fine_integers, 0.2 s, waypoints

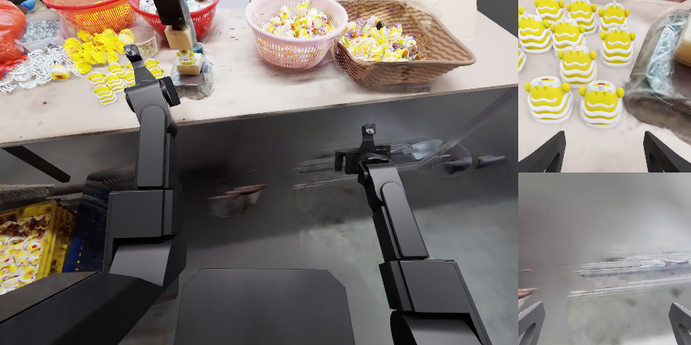R 602 -271 -82, 83 -8 -56, 1 -99 16, 99. L 679 305 57, 74 35 -57, 43 -90 1, 60. Base. Camera 218 26 442, 50 0 -86, 1 -100 1
60188,-27052,-8225,26555,1265,14026,9934,67878,30510,5672,-25543,-5892,-13345,6002,0,0,0

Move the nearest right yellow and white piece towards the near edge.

60186,-27052,-8230,26557,1265,14023,9934,68931,31225,4211,-25544,-5922,-13315,6078,-9,-4,0
